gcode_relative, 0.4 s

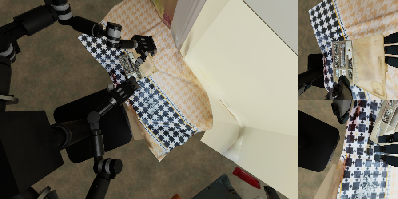R 380 144 64, -31 -4 -95, -91 30 28, 114, tips -112 -41 144, -159 -168 114, -137 -196 130, -109 -214 123. L 580 290 109, -66 -9 -74, 56 61 -57, 114, tips -113 42 144, -162 175 127, -136 196 128, -108 213 118. Camera 519 -35 1200, 2 4 -100, 93 -37 0

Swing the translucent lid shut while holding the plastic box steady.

T2 G91 G1 X-5.9 Y0.1 Z23.6
